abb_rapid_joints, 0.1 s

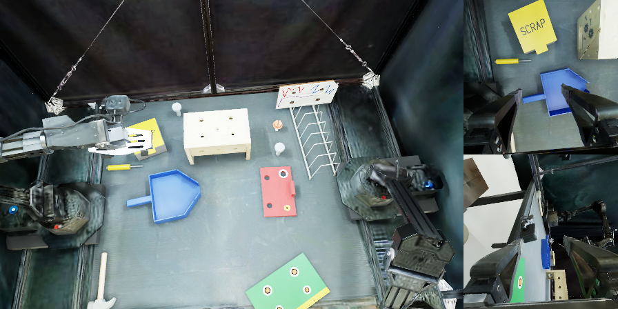R joints 69 46 -1 -91 80 53, -390 -97 84, 21 97 -12, 16 9 98, 59. L joints 11 -21 28 19 79 -82, 111 232 209, 32 0 -95, -2 -100 -1, 58. Camera -287 -20 983, 42 -2 -91, -9 -100 -2
T_ROB_R: MoveAbsJ [69.5,46.5,-1.2,-91.0,79.9,53.5], vmax, fine, tool0;
T_ROB_R: g_MoveTo 59.0;
T_ROB_L: MoveAbsJ [11.0,-20.8,28.3,18.8,79.1,-81.6], vmax, fine, tool0;
T_ROB_L: g_MoveTo 58.2;

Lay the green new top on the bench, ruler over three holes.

T_ROB_R: MoveAbsJ [69.6,47.5,-1.7,-92.7,79.7,53.0], vmax, fine, tool0;
T_ROB_R: g_MoveTo 58.5;
T_ROB_L: g_MoveTo 59.0;
